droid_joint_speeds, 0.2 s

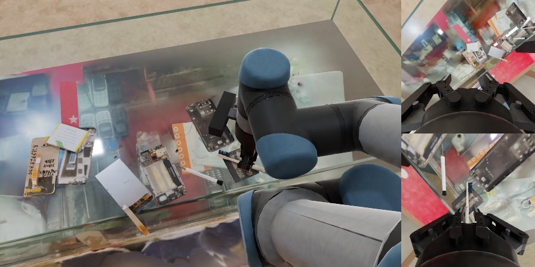R joints -184 -115 160 -134 -92 -60, 201 -188 29, -2 -3 -100, 83 -56 0, 26. L joints -204 -117 116 -88 -90 18, 329 299 309, -1 1 -100, -67 -74 0, 85. Camera -125 1 701, 53 -13 -84, -24 -97 0

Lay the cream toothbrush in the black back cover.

[0.00, 0.02, 0.01, -0.02, 0.00, 0.00, 0.70, 0.00, 0.00, 0.00, 0.00, 0.00, 0.00, 0.00]
